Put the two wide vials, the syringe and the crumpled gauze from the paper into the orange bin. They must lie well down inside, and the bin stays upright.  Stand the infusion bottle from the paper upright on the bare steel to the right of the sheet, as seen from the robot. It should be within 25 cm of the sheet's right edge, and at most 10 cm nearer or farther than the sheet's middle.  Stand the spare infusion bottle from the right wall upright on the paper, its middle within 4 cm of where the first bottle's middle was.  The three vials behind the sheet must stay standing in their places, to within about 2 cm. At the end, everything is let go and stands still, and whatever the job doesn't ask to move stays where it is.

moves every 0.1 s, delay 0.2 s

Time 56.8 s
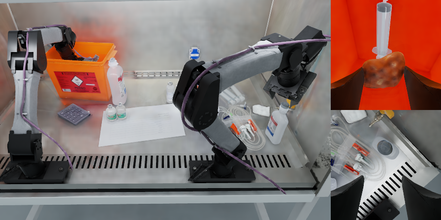C540 R599619401546576546571500429058 L390661493513597521492523403059

L502504499
L502498500
L502497501
L502497501
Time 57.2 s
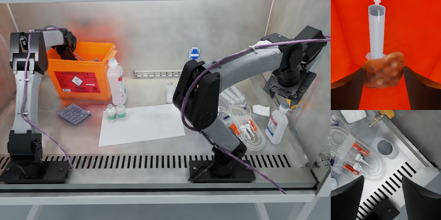C540 R599619401546576546571500429058 L390665493513597518492519402059

L501497502
L501496502
L500497502
L500496503
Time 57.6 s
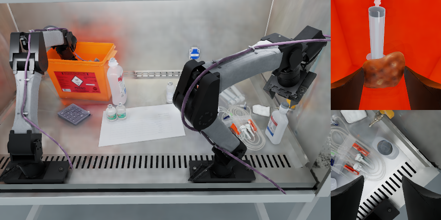C540 R599619401546576546571500429058 L390665493514597518491519402059

L500497502
L500498502
hold
hold
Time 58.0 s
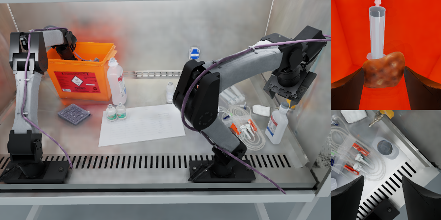C540 R599619401546576546571500429058 L390664493514597518491519402059

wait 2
L500500500500500500515
L500500500500500500515
L500500500500500500510
hold
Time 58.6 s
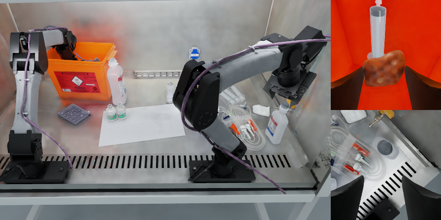C540 R599619401546576546571500429058 L390664493514597518491519402068

hold
hold
L501479501502500501500
L502459502503500501500
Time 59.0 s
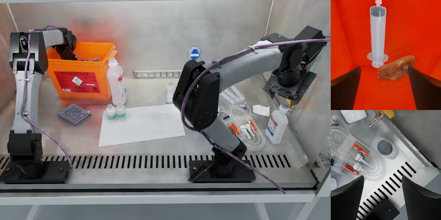C540 R599619401546576546571500429058 L390664493514597518491519402073

L505439506507499503500
L507427509511498504500
L510421507514497505500
L514416504515497505500
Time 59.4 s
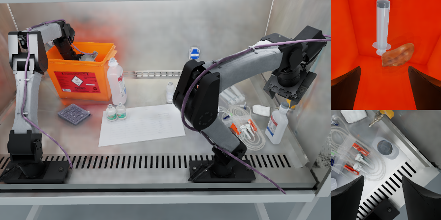C540 R599619401546576546571500429058 L390654493514597519492520402073

L517414500517496504500
L517413498518495503500
L518421492517495502500
L519429489517495501500
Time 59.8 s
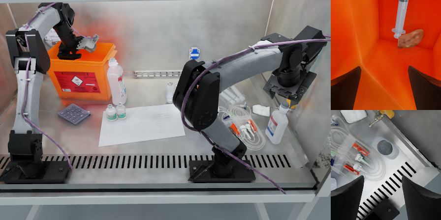C540 R599619401546576546571500429058 L395632495511595531492532406073

L520442482514495499500
L520449477513495498500
L520459470510496497500
L519467466507497497500
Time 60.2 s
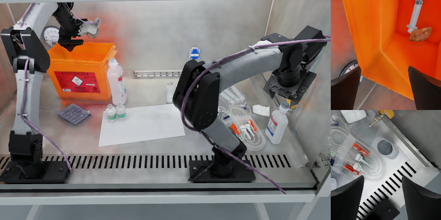C540 R599619401546576546571500429058 L402613493511588545494546412073

L519476461504497497500
L519482459503498496500
L513487466502497497500
L512491465501498496500
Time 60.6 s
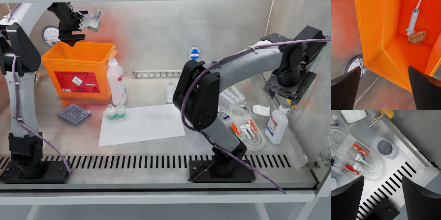C540 R599619401546576546571500429058 L409604484514585551496552415073

L513495462500498496500
L515498458498499495500
L518499457498500494500
L518502456497501493500
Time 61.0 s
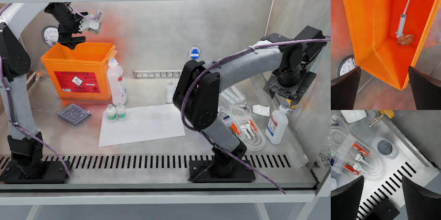C540 R599619401546576546571500429058 L413603473517585550497551414073

L519506457496501493500
L520511459495501493500
L521515460493501492500
L519515466494501493500
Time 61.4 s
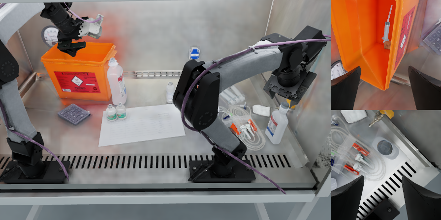C540 R599619401546576546571500429058 L418604460522586546498548412073

L520518468493501492500
L522522469492501491500
L519520473493501492500
L520523476492501492500
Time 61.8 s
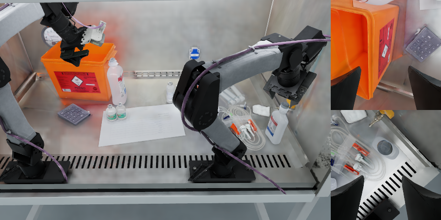C540 R599619401546576546571500429058 L423610450528588539498541409073

L522527477491501492500
L522528478491501492500
L523531480490501492500
L524532482490501492500
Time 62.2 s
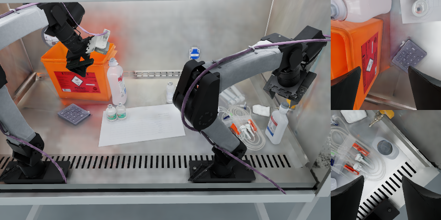C540 R599619401546576546571500429058 L429618444535589530499533405073

L525535482489501491500
L520529484490501493500
L519533486489501494500
L520535489489501494500
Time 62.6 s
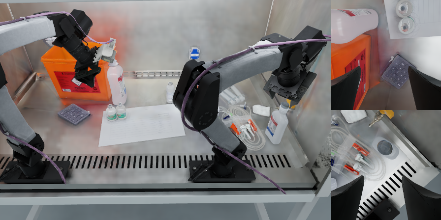C540 R599619401546576546571500429058 L436627441542588522499525403073

L519538489489501495500
L516535488489500496500
L512526488491500497500
L510522489493500497500
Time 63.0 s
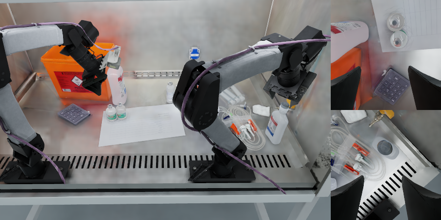C540 R599619401546576546571500429058 L441637440547587515500517402073

L508520491494500498500
L507520490494500499500
L506519490495500499500
L505517491495501499500
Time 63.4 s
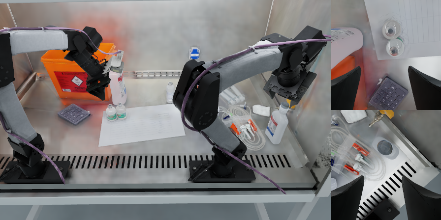C540 R599619401546576546571500429058 L444642439550586511500513401073

L504517491495501499500
L505517491496500499500
L504516491496500499500
L503513491496500500500
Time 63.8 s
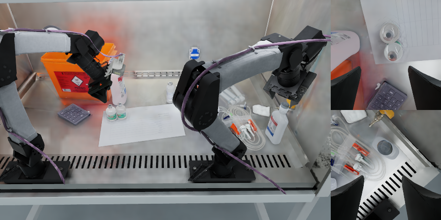C540 R599619401546576546571500429058 L445645439551586510500511401073

L502511491496500500500
L502509491497500500500
L502509491497500500500
L501509491497500500500
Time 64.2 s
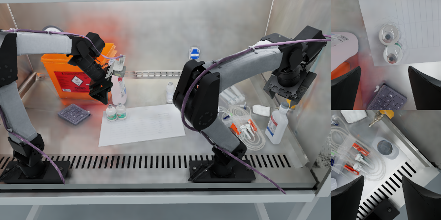C540 R599619401546576546571500429058 L445646439551585509500510401073

L502508492497501500500
L501505493
L501503496
L500502497
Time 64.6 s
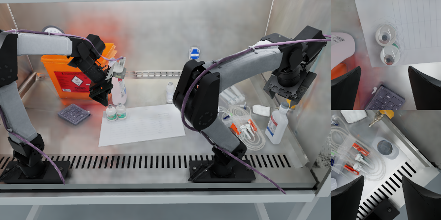C540 R599619401546576546571500429058 L446648438551586507500509400073

hold
hold
hold
L500515500500499500500
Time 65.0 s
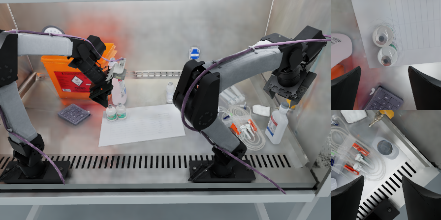C540 R599619401546576546571500429058 L446648437551586506500507400073

L500530500500499499500
L498532498
L497531496497499500500
L499528499
L498525499
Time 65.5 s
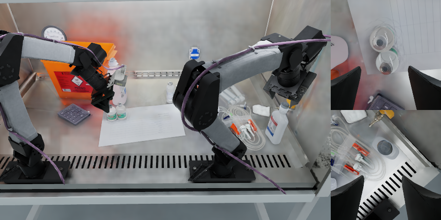C540 R599619401546576546571500429058 L446657437552585507500508400073

L497523498
L497513499498499500489
L498506501499499500489
L498501502500499500494
